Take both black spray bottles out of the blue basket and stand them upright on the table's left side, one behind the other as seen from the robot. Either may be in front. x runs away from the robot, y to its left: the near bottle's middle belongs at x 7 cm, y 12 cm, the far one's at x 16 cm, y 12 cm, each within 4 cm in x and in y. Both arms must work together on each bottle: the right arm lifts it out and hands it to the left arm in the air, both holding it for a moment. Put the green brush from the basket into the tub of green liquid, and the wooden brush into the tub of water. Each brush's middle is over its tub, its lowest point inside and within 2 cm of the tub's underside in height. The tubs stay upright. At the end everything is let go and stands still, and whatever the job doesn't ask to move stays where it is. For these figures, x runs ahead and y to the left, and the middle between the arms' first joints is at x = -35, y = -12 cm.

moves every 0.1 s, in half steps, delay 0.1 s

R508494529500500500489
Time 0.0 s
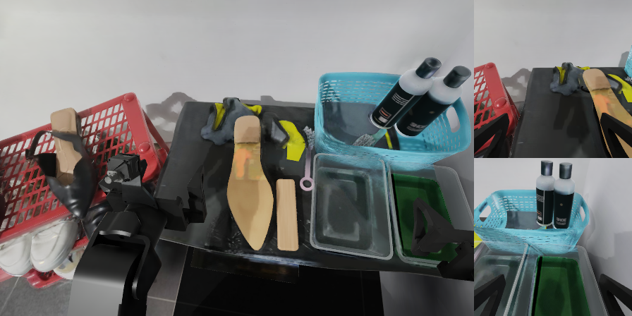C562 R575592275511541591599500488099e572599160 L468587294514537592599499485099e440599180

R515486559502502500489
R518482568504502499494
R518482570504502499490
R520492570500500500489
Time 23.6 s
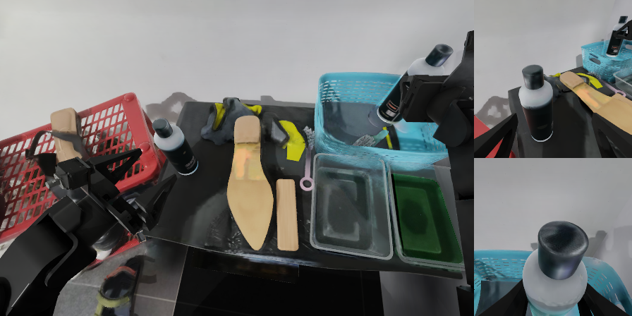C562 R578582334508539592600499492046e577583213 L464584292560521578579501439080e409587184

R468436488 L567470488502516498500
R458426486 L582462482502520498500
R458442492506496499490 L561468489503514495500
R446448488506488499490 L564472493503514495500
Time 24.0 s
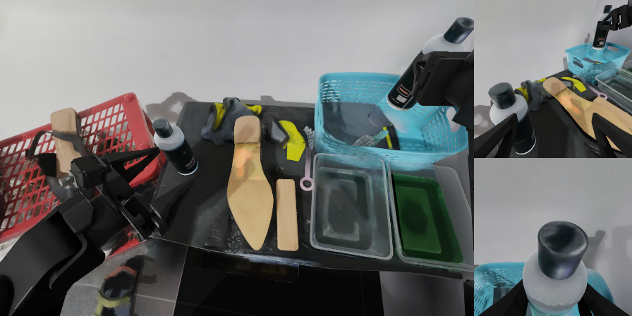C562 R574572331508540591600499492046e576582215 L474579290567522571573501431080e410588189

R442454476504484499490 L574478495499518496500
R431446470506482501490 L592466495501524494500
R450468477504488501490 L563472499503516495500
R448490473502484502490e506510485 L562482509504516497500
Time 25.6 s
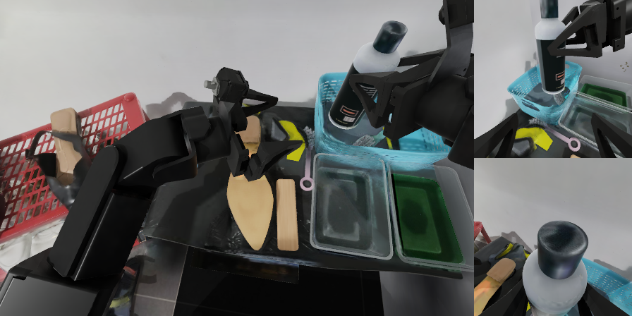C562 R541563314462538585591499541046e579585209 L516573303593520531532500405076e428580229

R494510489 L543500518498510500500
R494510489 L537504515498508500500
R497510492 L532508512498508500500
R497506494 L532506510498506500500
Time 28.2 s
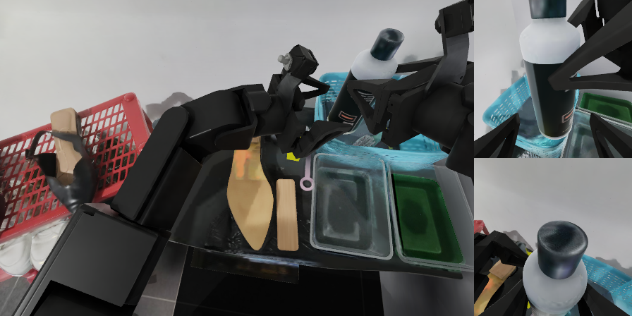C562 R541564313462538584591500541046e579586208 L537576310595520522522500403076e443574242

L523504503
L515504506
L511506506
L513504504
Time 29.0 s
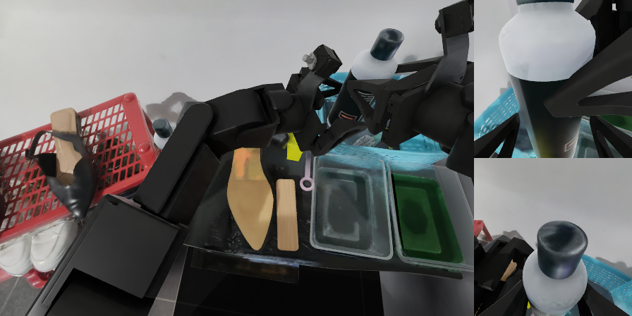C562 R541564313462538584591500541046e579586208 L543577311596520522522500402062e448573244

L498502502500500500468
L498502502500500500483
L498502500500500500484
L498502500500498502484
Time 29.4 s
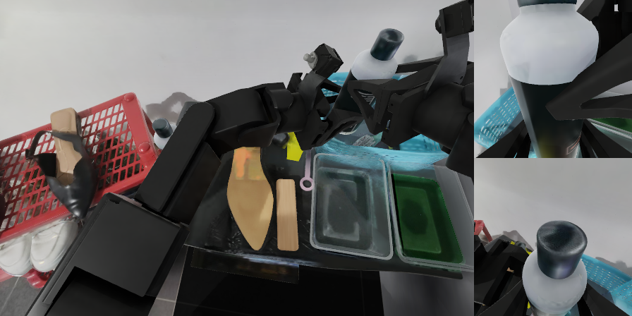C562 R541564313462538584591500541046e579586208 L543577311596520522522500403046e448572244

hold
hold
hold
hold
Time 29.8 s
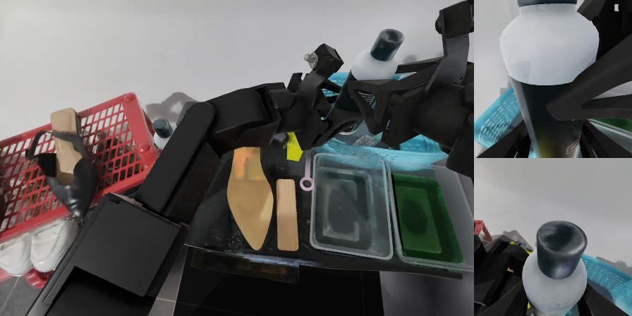C562 R541564313462538584591500541046e579586208 L543577311595520522522500403046e448572244

hold
hold
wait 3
R500500502500500500521
R500500502500500500521
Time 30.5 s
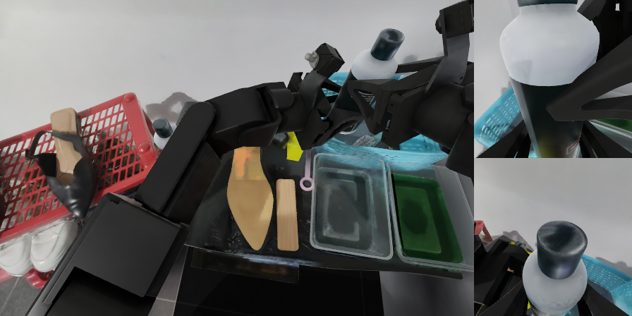C562 R541564313462538584591500542056e579586208 L543577311595521522523500403046e448572244

R502502500500500500517
R502502500
hold
hold
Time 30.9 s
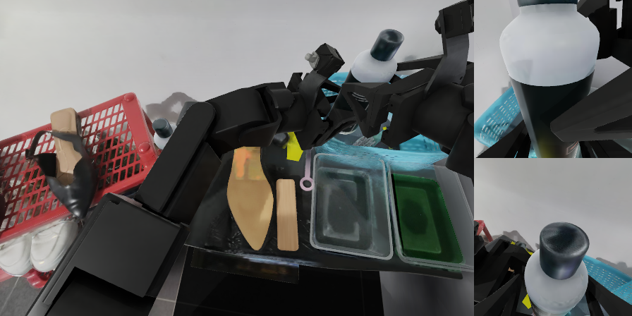C562 R541564312461538584591500542065e580586207 L543577311595521522523500403046e448572244

hold
R513492476
R525480450
R532474439502502500500
R532496457496510499500 L474502486500492498490
R527510476490516499500 L447506471500482500490
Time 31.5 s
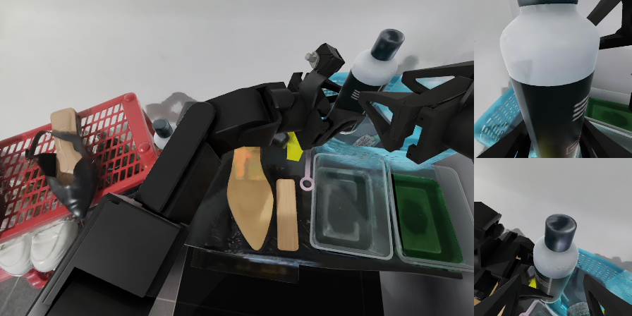C562 R545560304463540584592500540065e582587204 L543576311595521524525500403046e446575241

R524518482488518500500 L427510458500478498490
R514514488490512501500 L442504474502484498490
R507518493490510501500 L448488475504486497490
R506522501488514500500 L444482478504480497490
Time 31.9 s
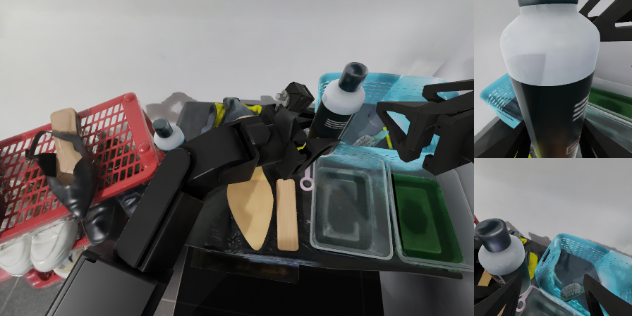C562 R550563302473547584595500531065e581589202 L532581304591523535537499407046e439584228

R507528503486516500500 L430486466506478497490
R498522502490510501500 L445508470502484500490
R499526504490510501500 L447506471502484500490
R505534505486516500500 L440494476502480500490
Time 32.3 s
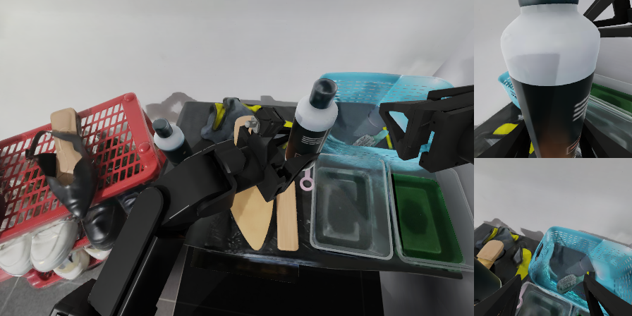C562 R553565303482552584598500520065e578589203 L522582297586521547548498412046e434590215

R501538506482514501500 L427492468504478501490
R495534507486508500500 L444504474502484502490
R499532508488510500500 L446506474502486500490
R501536508484514498500 L436502477502480502490
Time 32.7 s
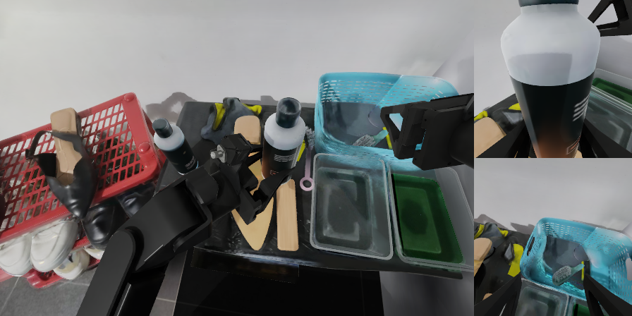C562 R556570303491558581599501510065e576589203 L511583291580521557558498419046e430593203

R497538510482514499500e490494516 L422500475502476502490
R492528511488508500500e500492514 L444506478500486502490
R500520512490508497500 L445508484502488502490
R508522513488514498500 L430504492504484501490
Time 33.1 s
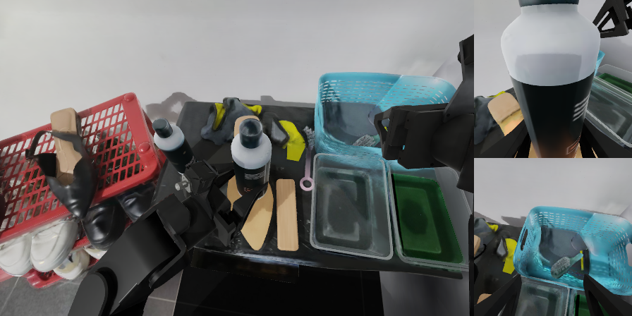C562 R556575303498565576600501502065e574589205 L501584287573520566567498426046e425594191

R508528515486516498500 L414506490502480502490
R496522513488510500500 L438516489499486504490
R487512510494502501500 L441512496500488502490
R489504510e510492513 L432508506502486502490
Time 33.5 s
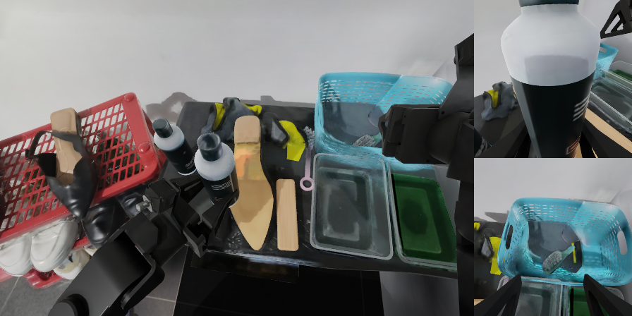C562 R558579304505570571600500493065e574588206 L487586285565520574575499434046e420593182

R493502507e514490512 L412514509501484504490
R493502509 L436516501498490502490
R505502507 L440524503498490502490
R501502506 L432530508498488500490
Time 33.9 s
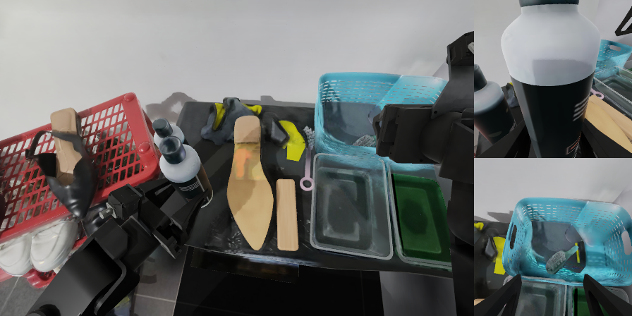C562 R557579305505570571600500494065e574588207 L475587286559518579580500440046e416591178

R499500504 L419542512496486503490
R499502504 L435544509492490503490
R498502502 L458548506494494503490
Re515494504 L473546506
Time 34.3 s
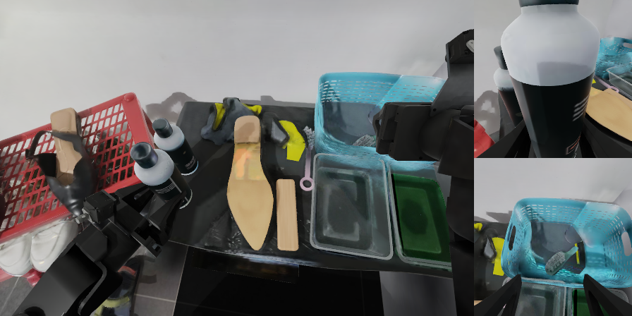C562 R557579305504571571600500494065e575587208 L467592286556517581583500444046e413590175

Re515494504 L474554504495496505490
L474552504493496505490
L478542503494496503490
L482534505
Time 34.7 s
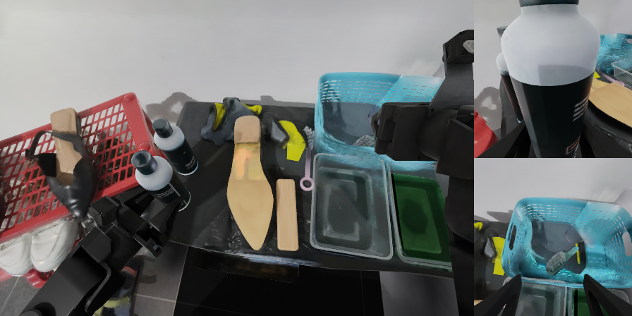C562 R557579305505571571600499494065e576587208 L465598287554518582583500445046e413590175

L484532502
L484532502
L486534500
L484534500
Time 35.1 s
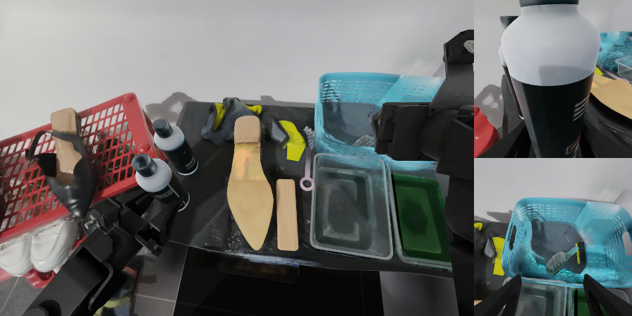C562 R557579305505571571600500494065e576587208 L464600287554518582584500445046e413590175

L486528500
L488522502
Re510496503 L490516501
Re510496503 L490514501
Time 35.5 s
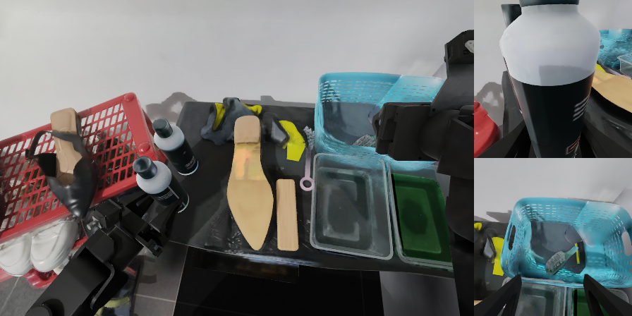C562 R557579305504571570600500494065e576587208 L463602287554518582584500446046e413589174

L490514501
L490514501
L492512501
L496506501
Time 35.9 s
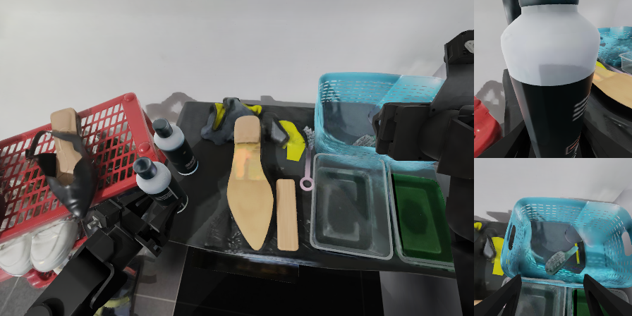C562 R557579305505571570600500494065e577586208 L462603287553520582584500446046e413589174

hold
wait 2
L500506500
L500512500
L500516500
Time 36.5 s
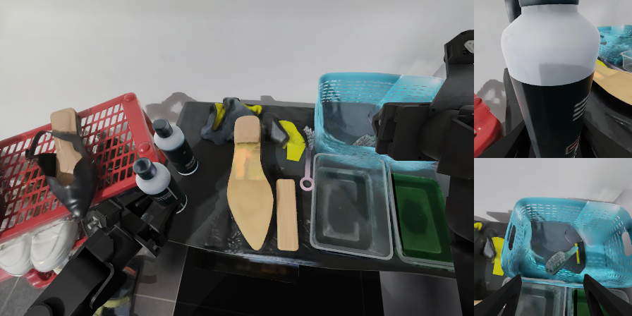C562 R557579305505571570600500494065e577586208 L462605287553520582584500446046e412589175

L502516500
L502516500
L502514500
L504516499
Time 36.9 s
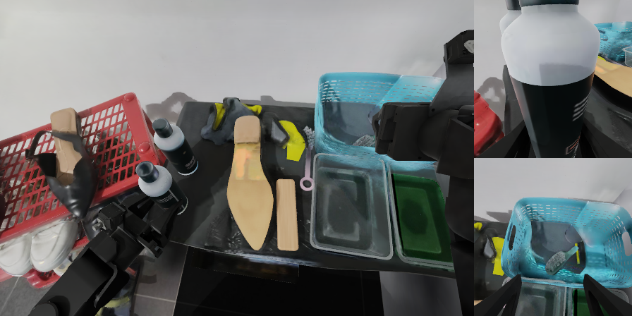C562 R557579305505571570600500494065e577586208 L461607287553520582584500446046e412589175

L504516499
L504516499
L504520499
Re510494503 L504526499
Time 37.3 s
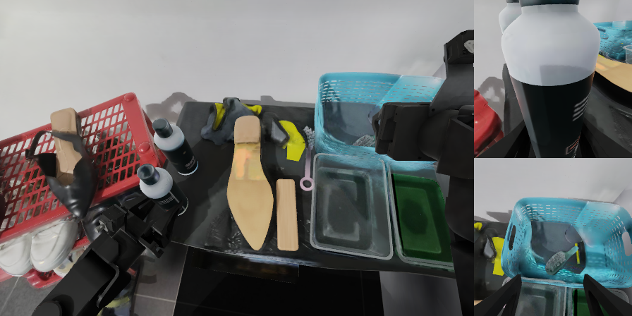C562 R557579305504571570600500494065e578586208 L461608287553518583584501446046e412589175

L500500500500500500490
R500500500500500500500
hold
hold
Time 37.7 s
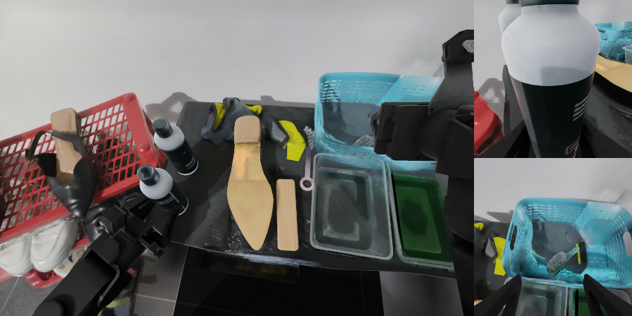C562 R557579305504571571600500494065e578586209 L461608287553518583584501446046e412589175

R500502500500502502482 L500500500500500500536
R500502500500502502482 L500500500500500500536
R500502498500500500490 L500500500500500500529
L500500500502500500509
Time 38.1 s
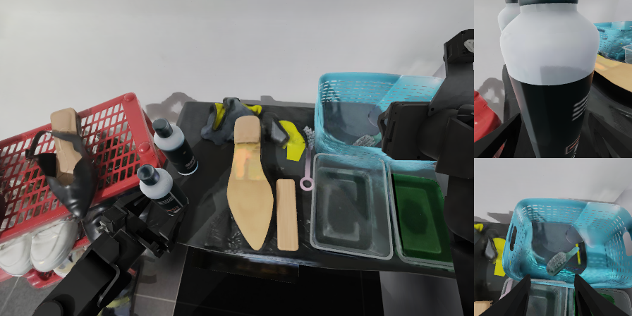C562 R557579305504570571600500493046e578586209 L461608287553518583584501445080e412589175

hold
hold
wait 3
L484494476
L469488452
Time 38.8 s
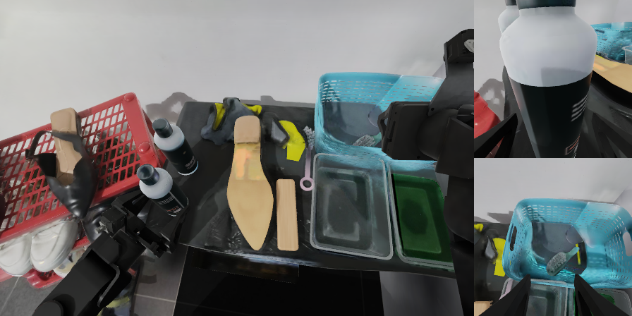C562 R557579305504570571600500493046e578586209 L461608287554518582584502445081e411588173

L461484443
L469460452
L479438467
L484430472506502499500
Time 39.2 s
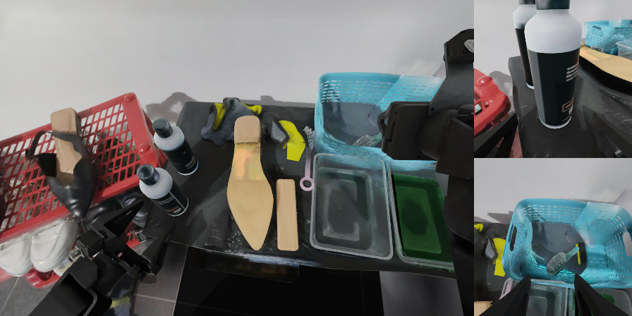C562 R557579305504570571600500493046e578586209 L454604277553519583584501446081e407585165

L491442481
L496452488
L501454494
L499462494
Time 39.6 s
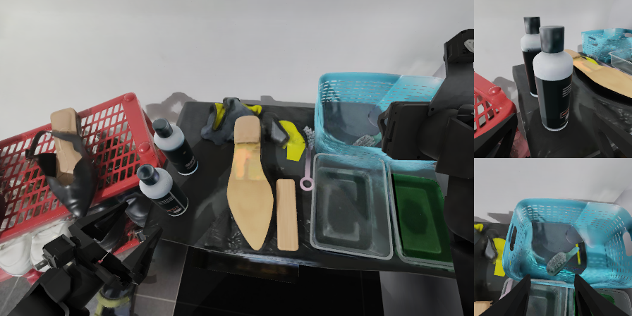C562 R557579305504570571600500493046e578586209 L453596275554519582584501445081e405583162

L499468494
L499472494
L499472494
L499474494
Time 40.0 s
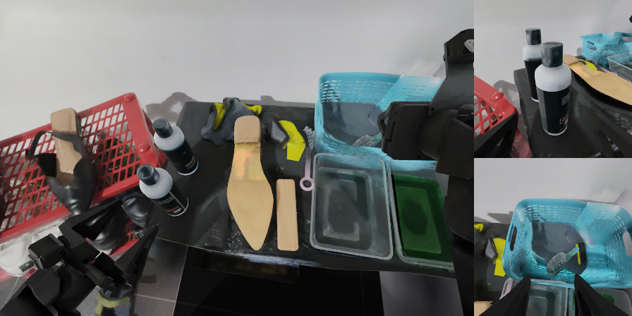C562 R557579305504570571600500493046e579586209 L453593274554519582584501445081e404582162

Re511494505 L499472494
Re513494504 L499478496
R504502499 L499484496
R506498501 L499488496
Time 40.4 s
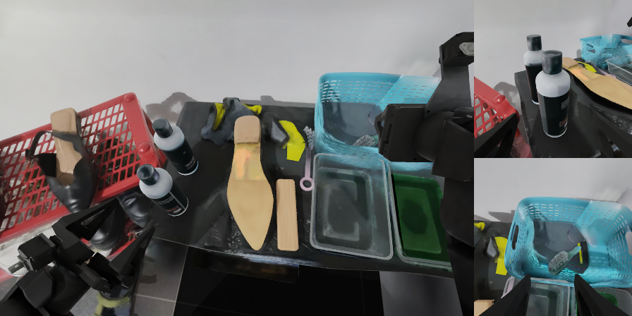C562 R556579305504571571600500494046e579586209 L453591274554519582583501445081e403581161

R504498501 L499490496
R504498501 L499488496
R504498501 L500492498
L502496498
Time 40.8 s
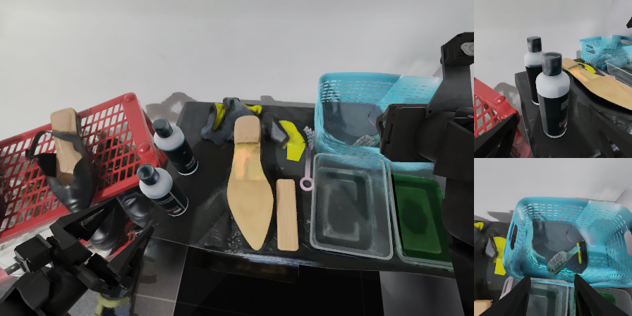C562 R557579305504571571600500494046e580586209 L453590274554518582583501445081e403581161

hold
hold
hold
hold
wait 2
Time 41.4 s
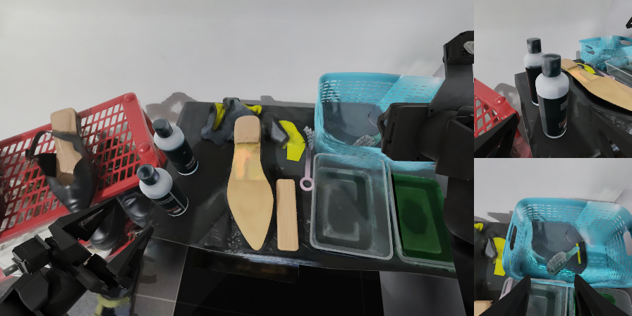C562 R557579305504570571600500493046e580585209 L453590274554518582583501445081e403581161

hold
R495504505498500502500e499496506
R484512516493502509500e501488520
R472526532486504514500e502474540
R466546547476506518500e502460558
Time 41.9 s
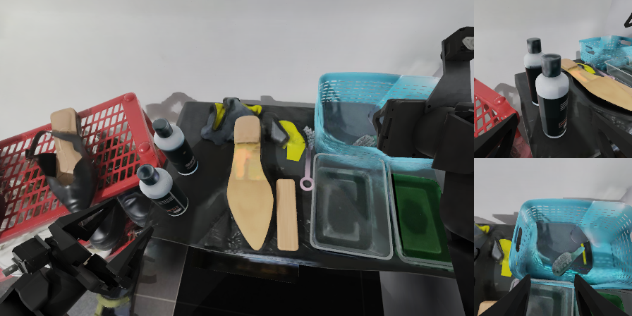C562 R552580309498574568599510492046e580581215 L453590274554518582583501445081e403581161

R467564551468512519500e502448568
R477574550462520516500e501436577
R492578542457528512500e499426579
R515574534456536506500e497418577
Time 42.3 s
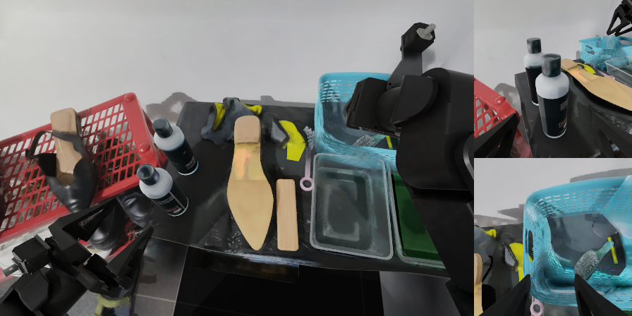C562 R547589317494585552595521476046e581570227 L453590274554518582583501445081e403581161

R540566525456544502500e495414574
R561552515459550498500e493412566
R578536507465554493500e492414558
R580522496468552490500e490422546
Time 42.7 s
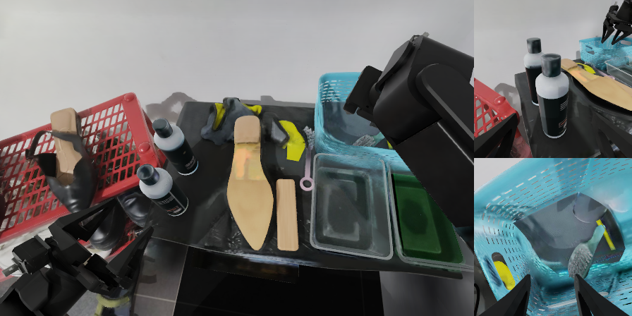C562 R557598320505596528579513441046e582554240 L453590274554518582583501445081e403581161

R575510491474546490500e489434536
R557504490483536492500e490450526
R531504493489522495500e490470516
R512506496493508497500e491490507
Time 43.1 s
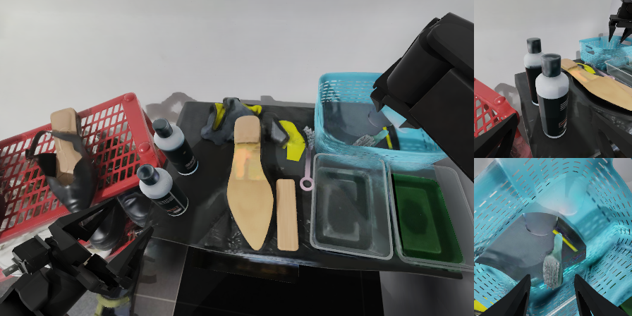C562 R569597319514598514562502422046e581543245 L453590274554518582583501445081e403581161

R499510496
R492510497
R492508497
R493508497
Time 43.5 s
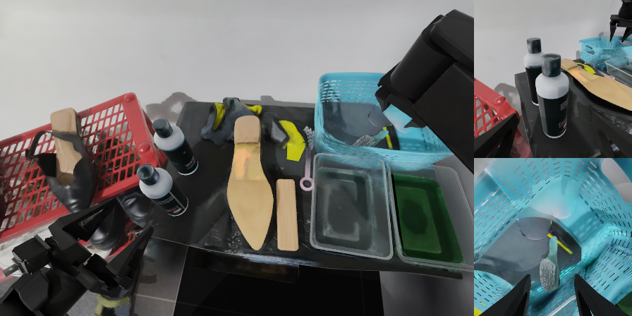C562 R570597319515598513561501421046e581542246 L453590274554518582583501445081e403581161

R495508497
R493508497
R495506497
R499506496
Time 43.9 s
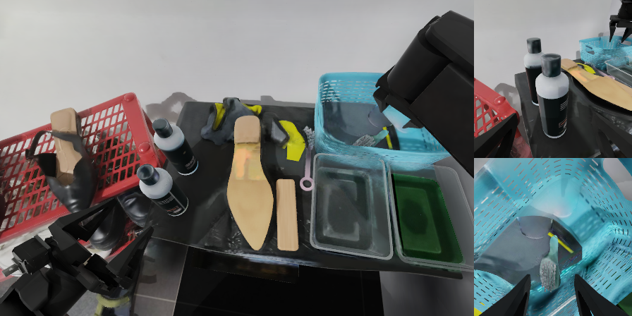C562 R569598319515598512561501421046e580542246 L453590274554518582583501445081e403581161

R500506498
R502504498
R500508498e500502500
R498520498498496500500e498500500
R493540497494492503500e494498503
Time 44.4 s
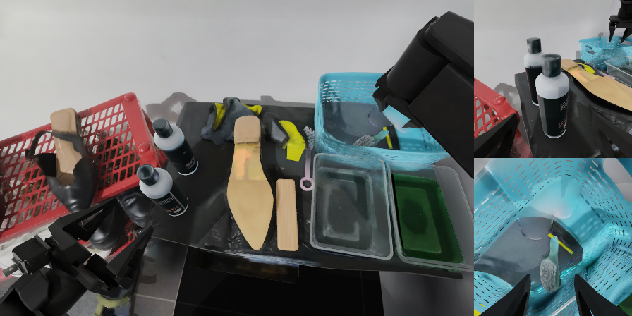C562 R569600319513598512563501422046e580542246 L453590274554518582583501445081e403581161

R497556496494492501500e492496503
R499560496496492503500e490496503
R501558496498494502500e492498503
R504552497500496502500e492498503
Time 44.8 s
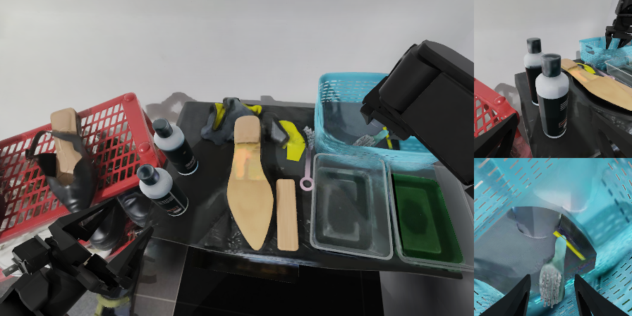C562 R567610319509599512567503426046e578541247 L453590274554518582583501445081e403581161

R508542497e492496503
R506526497500500500500e492498503
R502510498e496498501
hold
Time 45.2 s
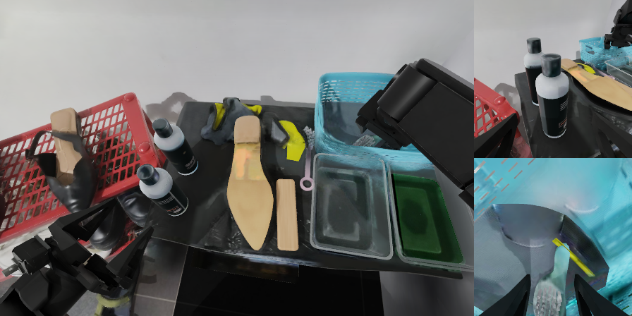C562 R567616319509599512568503426046e577541247 L453590274554518582583501445081e403581161

hold
hold
hold
hold
R498498502500500500460
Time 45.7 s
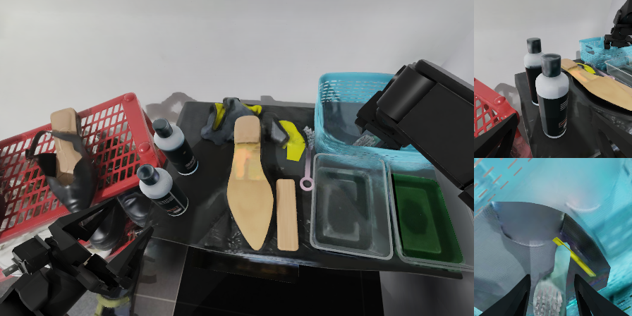C562 R567616318509599512568503426040e577541247 L453590274554518582583501445081e403581161

R498498502500500500460
R500498502500500500466
R504498501500500500466
R502498502500500500466
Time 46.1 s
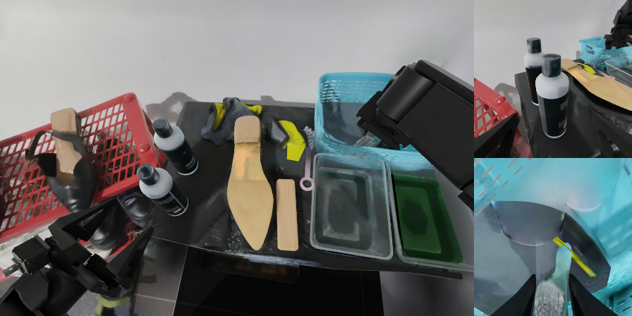C562 R567616319509599512568503427034e577541247 L453590274554518582583501445081e403581161

hold
hold
R504498501
R502498502
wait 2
R476462532511490505490e504492501
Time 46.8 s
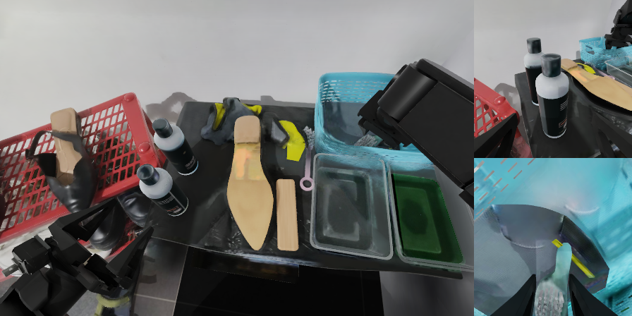C562 R568616319509599512568503426034e578540248 L453590274554518582583501445081e403581161

R425368596538464513490e511476505
R385268640563446519490e517462508
R401310599547460519490e513468508
R435360556532476514490e509478505
